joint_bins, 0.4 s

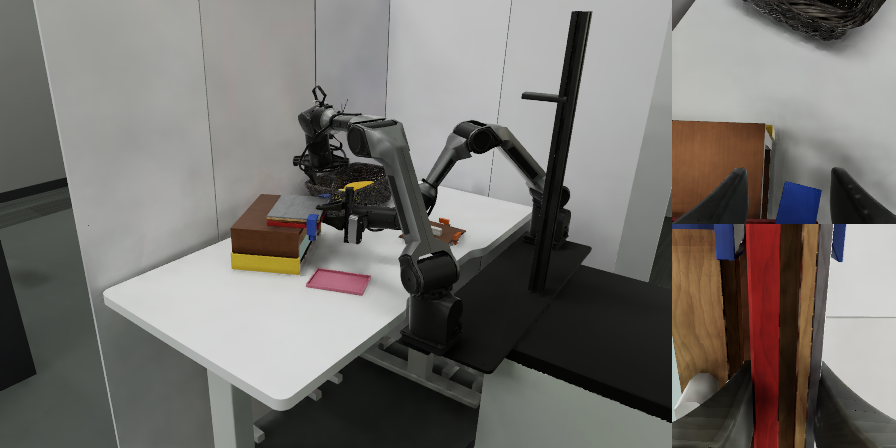R joints 56 139 -78 28 -61 -105, 414 131 123, 86 51 1, -1 -1 100, 26. L joints -20 122 -111 -20 59 49, 475 49 178, 27 -46 -84, -86 -52 1, 37. Camera -441 1112 636, 59 -71 -38, -77 -64 1

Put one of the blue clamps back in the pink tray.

128 128 128 128 128 128 0 128 128 129 128 128 128 96
